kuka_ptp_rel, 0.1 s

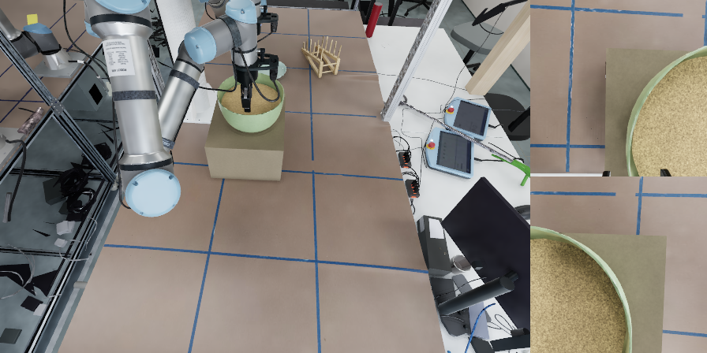R joints 57 -82 150 -127 127 42, 314 -400 371, 0 6 -100, 5 -100 -6, 46. L joints -22 -168 -97 -52 -105 -78, 304 -145 367, 0 -6 -100, 5 -100 6, 46. Camera 416 -1132 996, -3 57 -82, 100 6 1

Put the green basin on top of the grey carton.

R: GRIP(46.4)
L: GRIP(46.0)
